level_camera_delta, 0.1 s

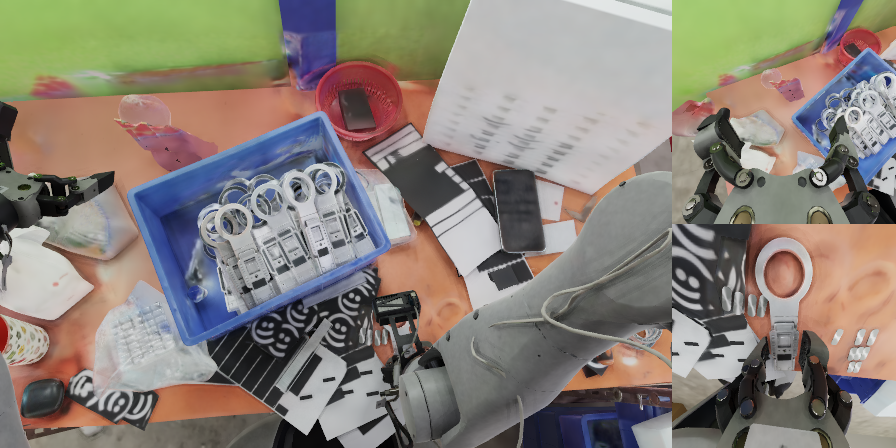R 121 839 28, -5 97 22, 98 0 20, 43. L -342 559 261, 20 60 78, 96 3 -27, 121. Camera 851, 0 95 30, 100 0 0

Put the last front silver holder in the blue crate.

R500500500500500500476
